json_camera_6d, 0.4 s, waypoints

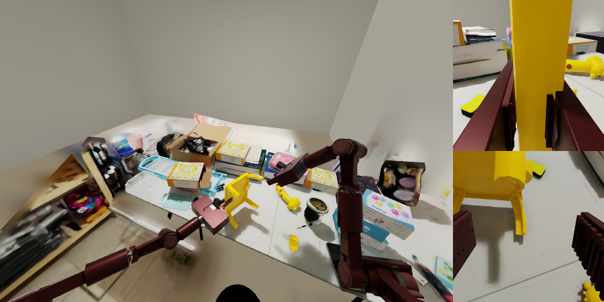R 210 124 686, -46 46 76, 69 -36 63, 57. L 12 233 743, 73 -34 59, 68 38 -63, 11. Base. Camera 705, 1 -87 -50
{"right": {"position": [0.210, 0.124, 0.686], "rotation": [-0.560, -0.815, 0.150, 0.686, -0.356, 0.634], "gripper": 0.057}, "left": {"position": [0.012, 0.233, 0.743], "rotation": [0.012, -0.863, -0.505, 0.679, 0.377, -0.629], "gripper": 0.011}, "base": [0.000, 0.000, 0.000]}

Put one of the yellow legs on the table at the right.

{"right": {"position": [0.176, 0.109, 0.707], "rotation": [-0.615, -0.786, 0.063, 0.586, -0.402, 0.704], "gripper": 0.054}, "left": {"position": [0.014, 0.233, 0.741], "rotation": [0.005, -0.868, -0.497, 0.673, 0.371, -0.640], "gripper": 0.000}, "base": [0.000, 0.000, 0.001]}
